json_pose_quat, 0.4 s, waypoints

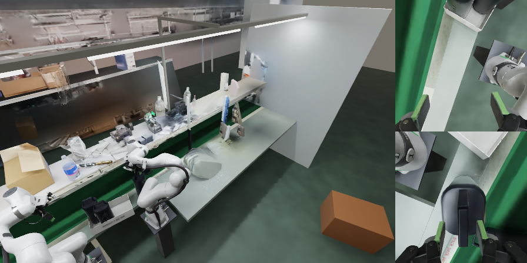R 256 -353 320, -6 7 -100, 90 44 -3, 52. L 228 304 424, 4 -14 -99, -94 -34 1, 91. Camera -933 38 1635, 58 -55 -60, -69 -72 0
{"right": {"position": [0.256, -0.353, 0.320], "rotation": [0.047, -0.529, -0.847, -0.014], "gripper": 0.052}, "left": {"position": [0.228, 0.304, 0.424], "rotation": [0.044, 0.818, -0.572, 0.056], "gripper": 0.091}}

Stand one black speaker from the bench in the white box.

{"right": {"position": [0.259, -0.350, 0.304], "rotation": [0.037, -0.539, -0.841, -0.025]}, "left": {"position": [0.228, 0.303, 0.425]}}
